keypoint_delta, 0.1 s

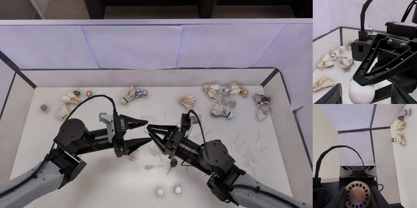R -10 547 175, -86 3 52, -2 100 -9, 25. L -30 545 172, 97 6 22, 22 -8 -97, 51. Camera 763, 0 90 43, 100 0 0

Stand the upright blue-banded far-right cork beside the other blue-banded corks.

R500500500500506499500494501 L503502502499502510498501501
